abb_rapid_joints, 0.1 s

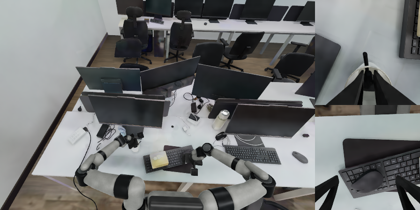R joints -71 68 -86 -117 -42 -40 -54, 298 -176 134, -2 1 -100, 1 100 1, 89. L joints -48 66 -62 -102 28 25 -41, 437 233 93, 17 -41 -90, -92 -39 0, 15. Camera -50 76 1176, 64 1 -77, 5 -100 3
T_ROB_R: MoveAbsJ [-71.1,67.7,-85.6,-116.5,-42.1,-39.7,-53.5], vmax, fine, tool0;
T_ROB_R: g_MoveTo 89.1;
T_ROB_L: MoveAbsJ [-48.1,65.8,-62.1,-101.8,28.5,25.2,-40.8], vmax, fine, tool0;
T_ROB_L: g_MoveTo 14.9;

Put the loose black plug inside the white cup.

T_ROB_R: g_MoveTo 90.0;
T_ROB_L: MoveAbsJ [-47.7,65.5,-62.2,-101.2,27.7,25.1,-40.4], vmax, fine, tool0;
T_ROB_L: g_MoveTo 10.9;
